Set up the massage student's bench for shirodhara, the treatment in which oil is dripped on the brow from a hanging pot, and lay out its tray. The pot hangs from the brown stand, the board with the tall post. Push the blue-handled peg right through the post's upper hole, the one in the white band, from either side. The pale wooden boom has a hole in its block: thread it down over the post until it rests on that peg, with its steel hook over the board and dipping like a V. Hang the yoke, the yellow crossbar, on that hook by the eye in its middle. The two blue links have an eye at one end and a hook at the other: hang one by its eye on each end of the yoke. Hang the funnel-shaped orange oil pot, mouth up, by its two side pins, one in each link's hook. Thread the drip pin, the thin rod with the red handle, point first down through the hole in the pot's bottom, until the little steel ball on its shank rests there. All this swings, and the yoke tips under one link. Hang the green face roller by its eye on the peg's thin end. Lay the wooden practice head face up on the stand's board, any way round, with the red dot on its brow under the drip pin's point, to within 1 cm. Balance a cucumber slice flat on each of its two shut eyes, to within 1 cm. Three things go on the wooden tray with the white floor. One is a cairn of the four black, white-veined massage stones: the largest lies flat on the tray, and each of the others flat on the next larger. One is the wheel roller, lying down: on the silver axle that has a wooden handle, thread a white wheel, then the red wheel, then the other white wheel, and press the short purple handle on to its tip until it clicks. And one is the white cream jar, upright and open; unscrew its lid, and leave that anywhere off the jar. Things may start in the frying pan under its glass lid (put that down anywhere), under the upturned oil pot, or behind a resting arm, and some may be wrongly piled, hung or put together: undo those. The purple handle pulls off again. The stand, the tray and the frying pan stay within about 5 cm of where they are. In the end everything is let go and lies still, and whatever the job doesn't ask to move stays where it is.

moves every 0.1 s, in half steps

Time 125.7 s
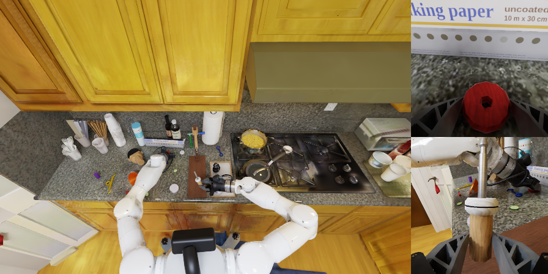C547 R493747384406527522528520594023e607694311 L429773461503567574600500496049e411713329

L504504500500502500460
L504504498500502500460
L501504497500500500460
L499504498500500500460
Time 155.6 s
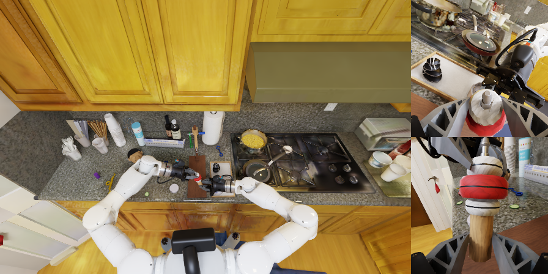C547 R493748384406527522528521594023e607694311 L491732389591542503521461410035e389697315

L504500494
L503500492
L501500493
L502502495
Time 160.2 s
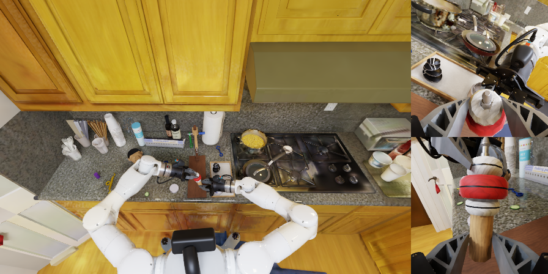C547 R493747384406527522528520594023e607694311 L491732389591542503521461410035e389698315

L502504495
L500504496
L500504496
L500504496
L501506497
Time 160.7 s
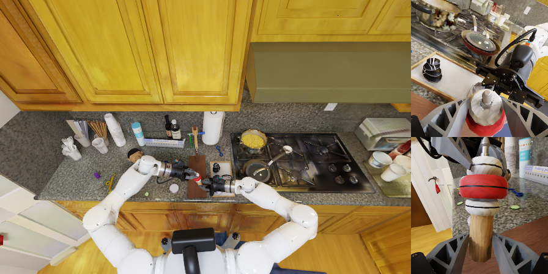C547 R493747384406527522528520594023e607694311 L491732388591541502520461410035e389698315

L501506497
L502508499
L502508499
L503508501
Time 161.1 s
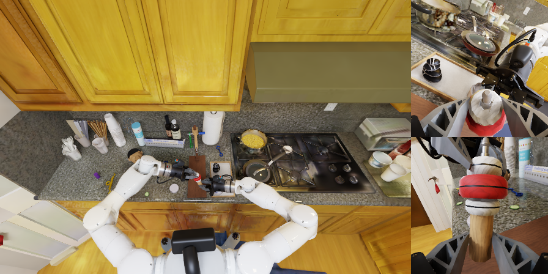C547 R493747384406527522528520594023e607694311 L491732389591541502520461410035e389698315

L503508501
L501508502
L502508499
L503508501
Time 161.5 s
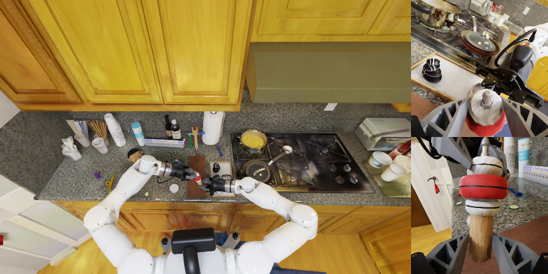C547 R493747385406527523528520594023e607694311 L491732389591541502520460410035e390698315

L503508501
L503506501
L503506501
L504506500
L504506500
L504504500
L504504500
L504504500
L505502497
L505500497
L505500497
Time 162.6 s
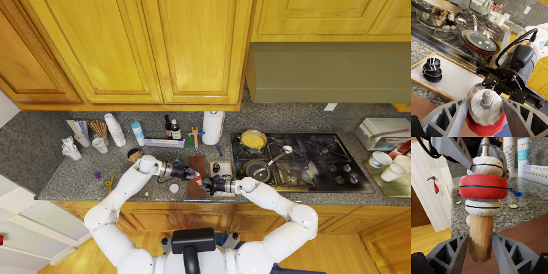C547 R493748385406527523529520594023e607694311 L492733389591542502520460410035e390698315

R497496499 L505498497
R497496499 L504496495
R497498499 L500500500
hold
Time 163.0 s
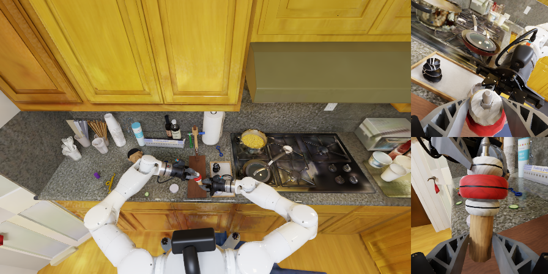C547 R493747385406527523528520594023e607694311 L491732389591541502520460410035e390698315

hold
hold
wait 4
L502502499500500500516
L502502499500500500516
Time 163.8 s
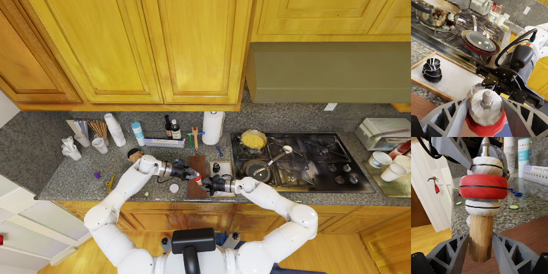C547 R493747385406526522528520594023e607694311 L491732389591541502520460410042e390698315

L502502499500500500514
hold
R504502503
R503504501
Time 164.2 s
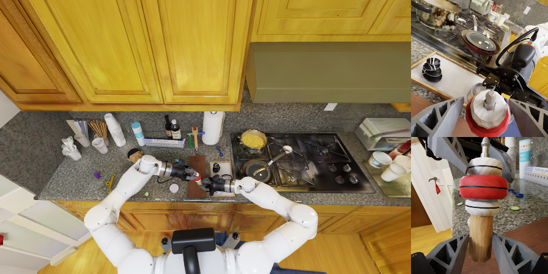C547 R492747384406526522528520594023e606694311 L492733389591541502520460410050e390698315

R503504501
R503504501
R503504501
R503504501
R503502501
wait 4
L480490501
L460480500
L439476504501496502510
L435476504501494502510
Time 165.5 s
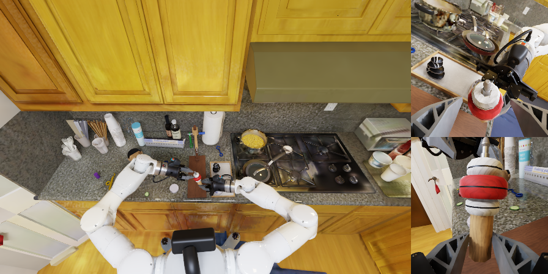C547 R493747384406526522528520594023e607694311 L484729388591542502520460411056e387696312

L419488508500484504506
L401500513499476507500
L383514513498464510500
L375522515497458513500
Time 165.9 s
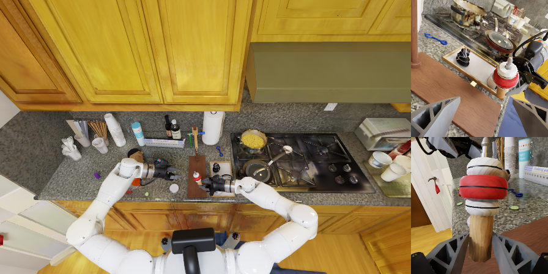C547 R493747384406526522528520594023e607694311 L466730391587546516536460416059e381695302

L369526511497456513500
L373524511497456513500
L371526512497454513500
L373524511497456513500
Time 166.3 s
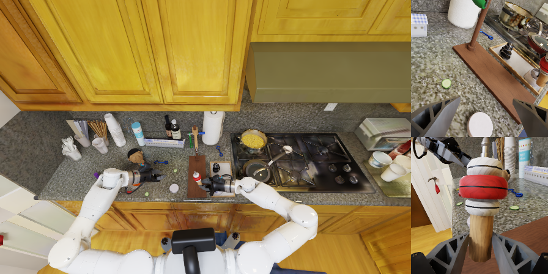C547 R493747384406526522528520594023e607694311 L436737394571555544568464436059e374694283

L370526511497456513500
L371524512497456513500
L370526511496456513500
L371526512496456513500
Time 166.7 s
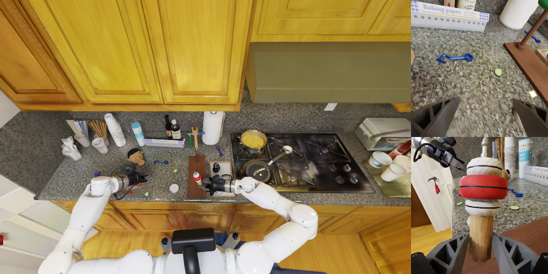C547 R493747384406526522528520594023e607694311 L410742397548562562588470462059e373693272

L370526513497454513500
L369528511497454513500
L368530510497456513500
L368530510497456511500
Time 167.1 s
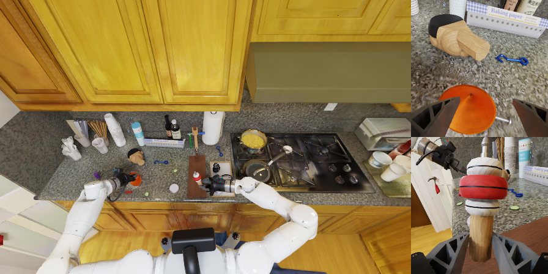C547 R493747384406526522528520594023e607694311 L383748400520567572597478493059e373693268

L365530509495454512500
L366530511496454513500
L370528513497456513500
L369530511497456513500
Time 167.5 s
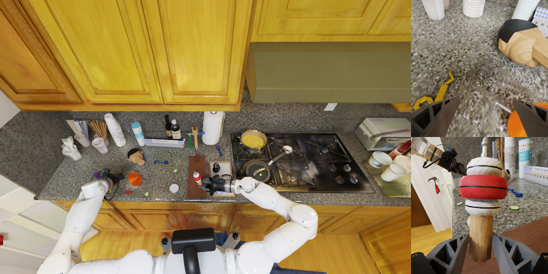C547 R493747384406526522528520594023e607694311 L356753403490569572596488525059e373693272

L369530511496454513500
L373530511495456512500
L387526509497462511500
L395522505498464510500e510532549
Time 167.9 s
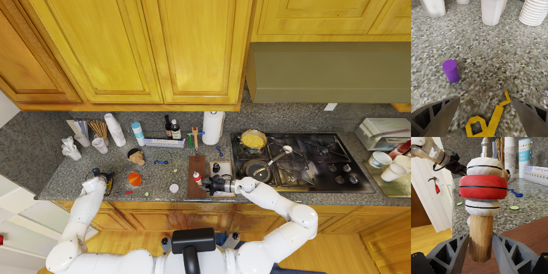C547 R493747384406526522528520594023e607694311 L332758405464569564586497552059e374696281

L417520505497472508500e511534544
L432516504500476504500
L449508502499482503500
L462504501499488503500
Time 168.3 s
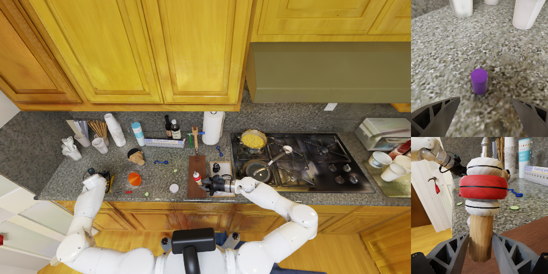C547 R493747384406526522528520594023e607694311 L321762405453568557577500564059e376700288

L481498503501494502500
L489496501
L496496500
L496496502
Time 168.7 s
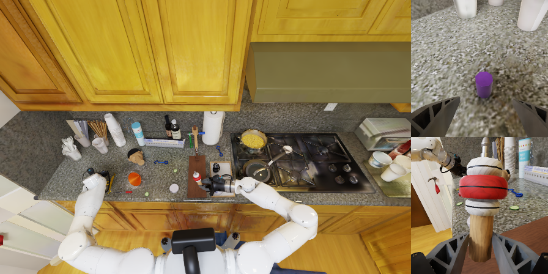C547 R493747384406526522528520594023e607694311 L319762406452568556576500565059e376701290

L498496501
L498496501
L498496501
L498496501
L498496501
L498496501
L498496501
L497498499
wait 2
L487512509500500500480
L478524518500500500480
L484522513499500498488
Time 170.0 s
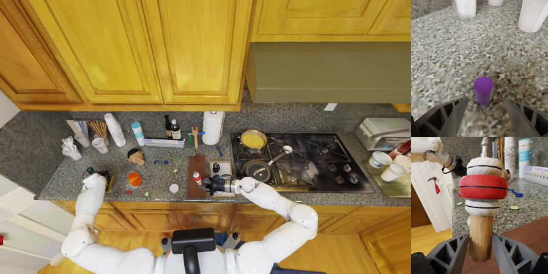C547 R493747384406526522528520594023e607694311 L317764408452567556576500565041e377702292

L484518508
L481518512
L487520514
L491512505
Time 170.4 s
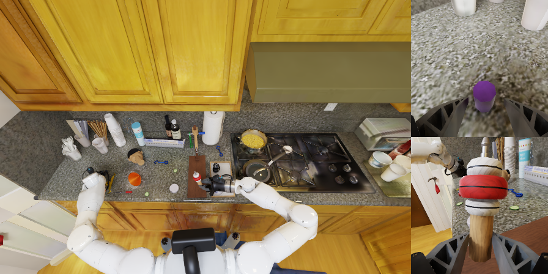C547 R493747384406526522528520594023e607694311 L314767410453568556576499565040e379703297

L490510503
L492510506
L494512510
L495510507
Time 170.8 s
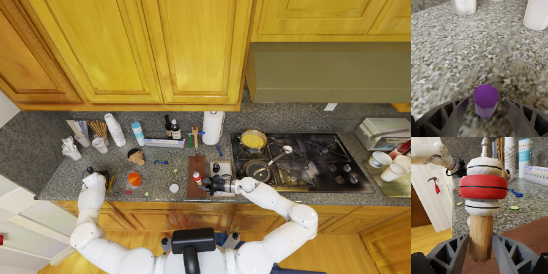C547 R493747384406526522528520594023e607694311 L313769412453568556576499565040e381704300

L494512505
L492510506
L496506505498500501460
L498502501498500501460
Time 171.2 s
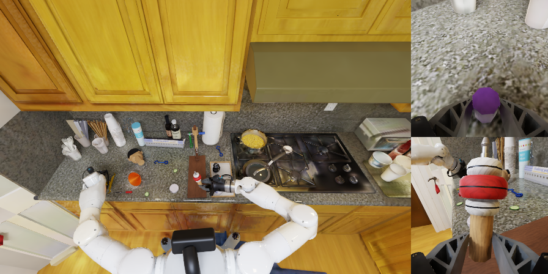C547 R493747384406526522528520594023e607694311 L312770413453568556576500565025e382705302

L500502500500500500474
L499502498500500500476
L499502498500500500476
L499502498500500500476
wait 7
L500478500
L502454499
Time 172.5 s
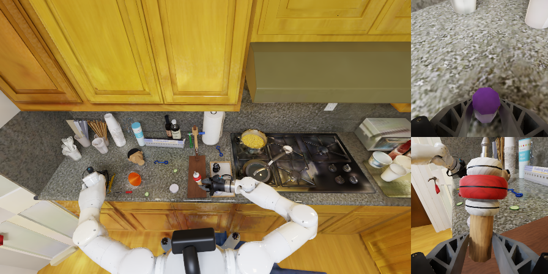C547 R493747384406526522528520594023e607694311 L312768412453568556576500565025e381704301

L521432501500504500490
L544428502501508497490
L588442500501518493490
L621456494502524490490
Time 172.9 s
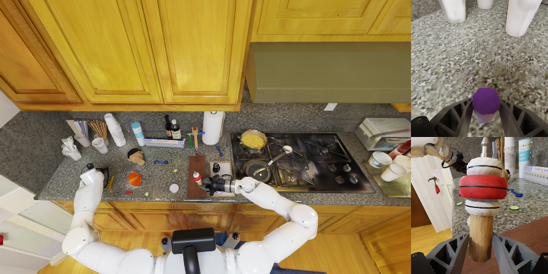C547 R493747384406526522528520594023e607694311 L323757411459570559581497559025e377700293

L638462492500528491490
L641466490500528491490
L641464490500528491490
L638464488500528491490
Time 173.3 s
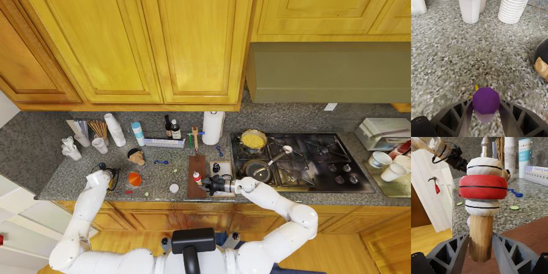C547 R493747384406526522528520594023e607694311 L351751408476573564590492543025e374697283

L638462492500528491490
L634462489500526491490
L636460489500526491490
L635460487500528491490
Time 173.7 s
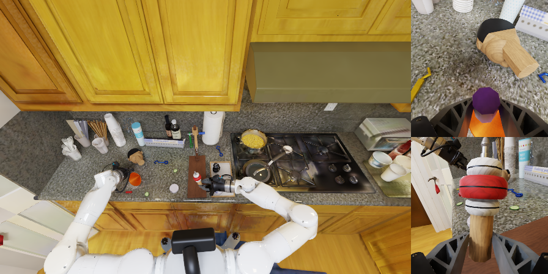C547 R493747384406526522528520594023e607694311 L379745405494575566596485525025e374695279

L634460489502528490490
L631460489502526490490
L631462489500526491490
L637462490500528491490
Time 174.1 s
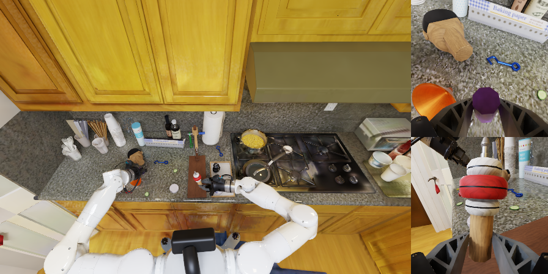C547 R493747384406526522528520594023e607694311 L405739402512575565597477508025e374695281

L639462489500528491490
L636460489502526490490e509514538
L636460489502526490490e511516544
L635464487499528489490
